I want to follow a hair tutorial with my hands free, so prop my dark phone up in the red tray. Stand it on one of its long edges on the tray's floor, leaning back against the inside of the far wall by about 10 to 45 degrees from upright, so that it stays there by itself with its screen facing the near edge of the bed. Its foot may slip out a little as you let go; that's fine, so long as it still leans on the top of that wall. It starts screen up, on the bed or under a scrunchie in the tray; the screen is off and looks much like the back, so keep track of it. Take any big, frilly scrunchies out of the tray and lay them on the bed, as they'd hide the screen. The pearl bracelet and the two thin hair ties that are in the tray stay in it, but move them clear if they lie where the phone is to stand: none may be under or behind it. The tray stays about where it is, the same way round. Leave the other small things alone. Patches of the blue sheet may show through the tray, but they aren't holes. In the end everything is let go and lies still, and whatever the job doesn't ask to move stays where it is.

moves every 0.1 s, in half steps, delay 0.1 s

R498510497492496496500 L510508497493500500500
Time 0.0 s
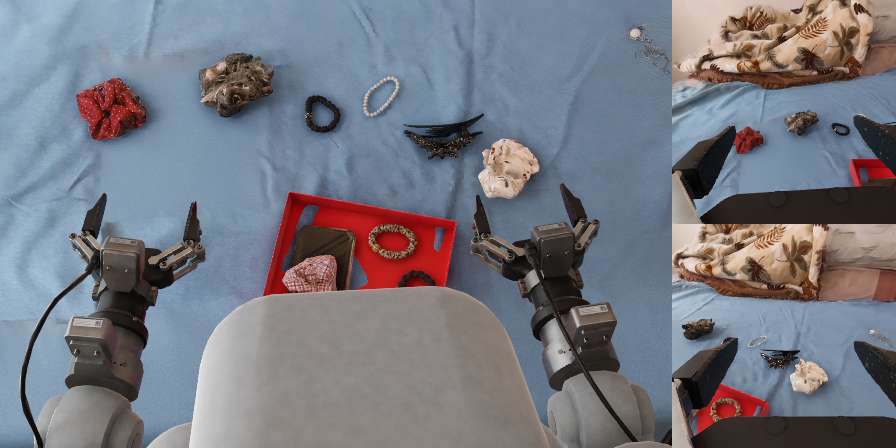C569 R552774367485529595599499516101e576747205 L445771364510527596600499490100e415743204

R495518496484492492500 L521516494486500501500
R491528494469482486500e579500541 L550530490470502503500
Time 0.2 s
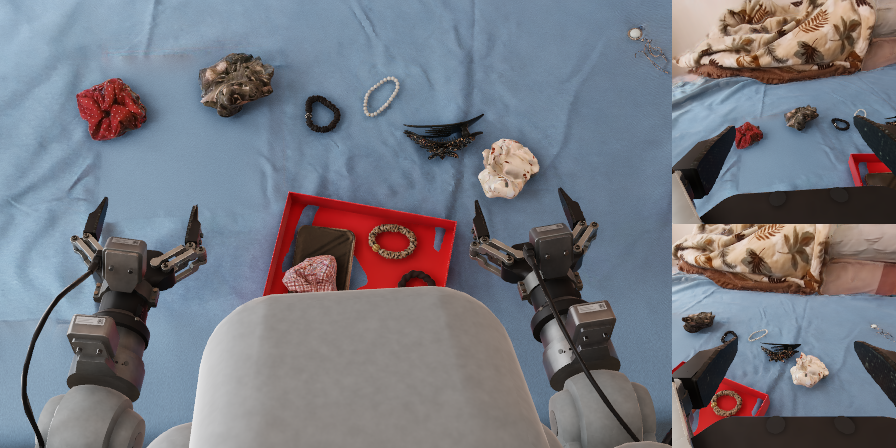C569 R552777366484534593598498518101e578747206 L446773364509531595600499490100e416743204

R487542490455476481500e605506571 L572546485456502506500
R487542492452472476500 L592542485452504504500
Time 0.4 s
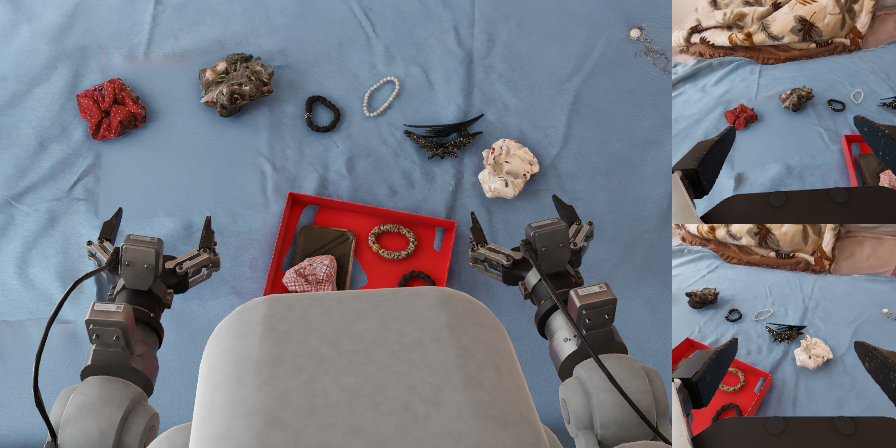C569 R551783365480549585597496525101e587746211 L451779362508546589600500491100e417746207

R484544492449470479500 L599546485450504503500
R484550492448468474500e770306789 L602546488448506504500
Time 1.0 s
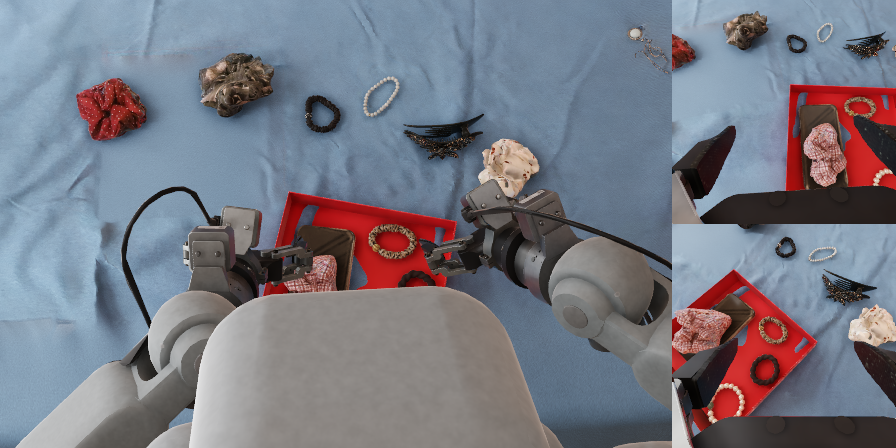C569 R532793362465580549583502556101e631722267 L478794357512581558599492491100e401754256

R620570489448492454500e506286696 L569576468431512528500e505382818
R637552501461500459500e504314640 L529552485451508528500e516392732
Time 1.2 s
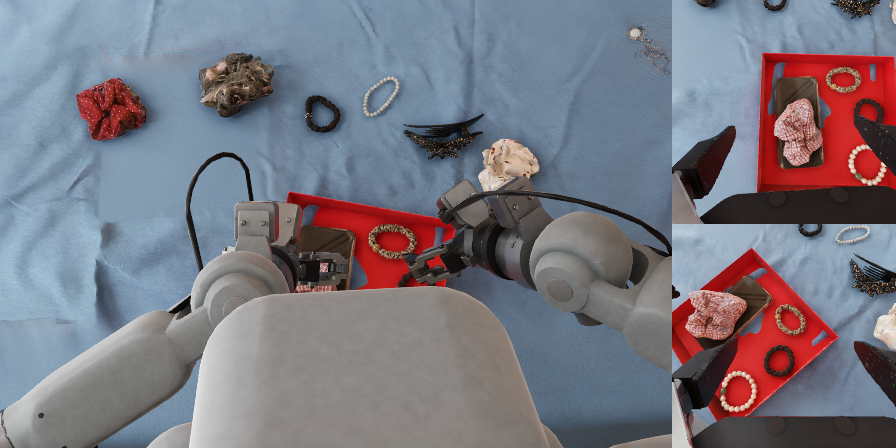C569 R529798358465586537578505562101e632714282 L489801352513592538599491489100e401749280

R632534512476506465500e500348593 L500530507474504522500e521424640
R610516519488508474500e500392550 L493508518496502511500
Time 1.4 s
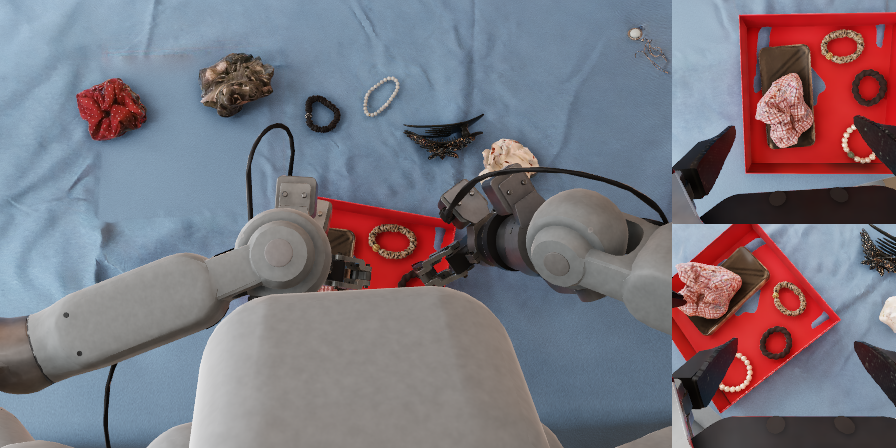C569 R535802357472592527577505563101e632703293 L492806350506597522599497487100e402741300

R566504518496506485500e502446519 L500504503
R520500507
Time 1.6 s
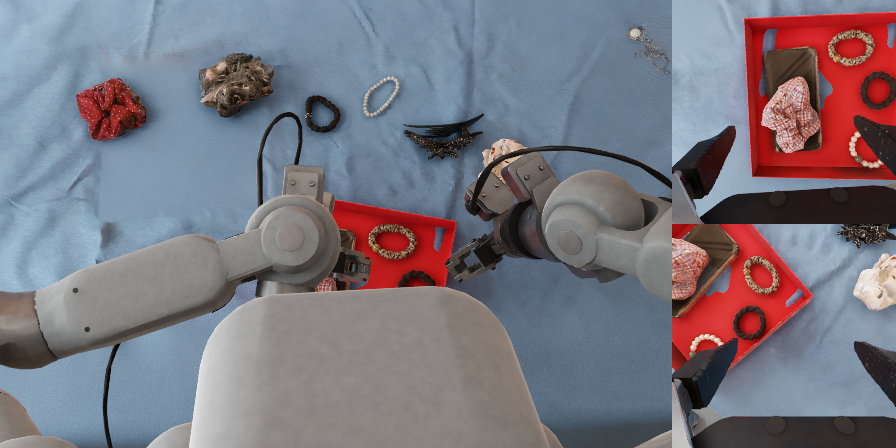C569 R544803359480595525579501561101e632694297 L491806351503598521599500486100e403738305

hold
hold
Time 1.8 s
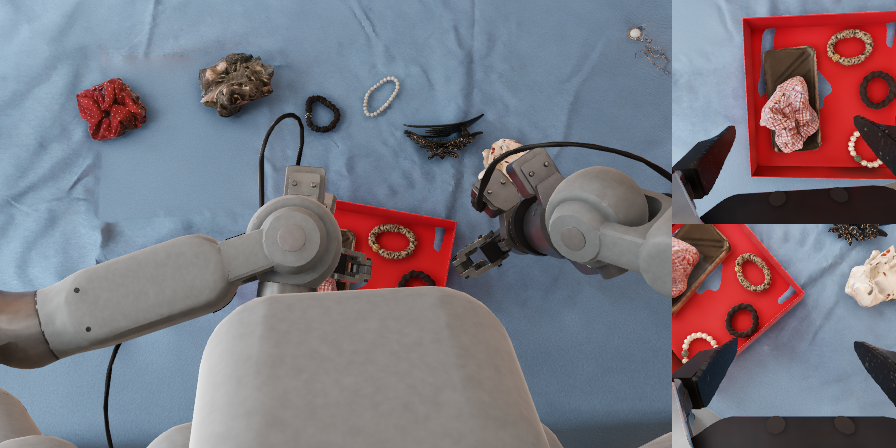C569 R546803359481595525579500561101e632692298 L491807351503598521599500486100e403738305

hold
L499506496500490500500
L501512492500480500500
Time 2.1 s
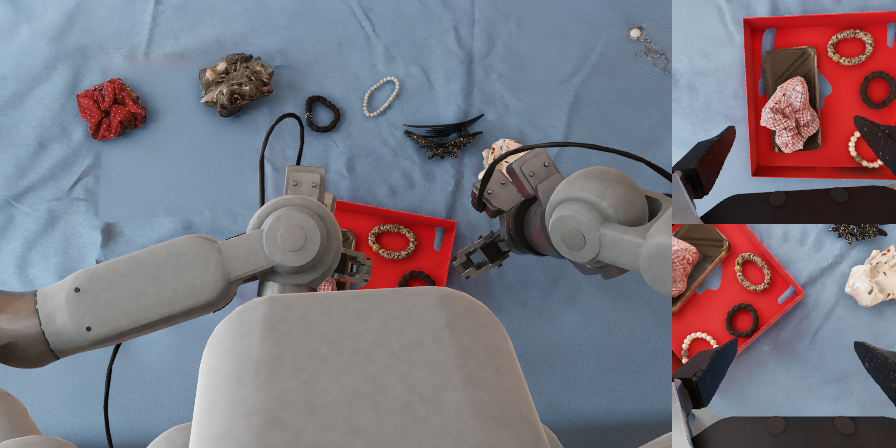C569 R546803359481595525579500561101e632692298 L491807351503598521599500488100e403738305

L504524482497466500500e509480531
L501530479498456501500e514468545
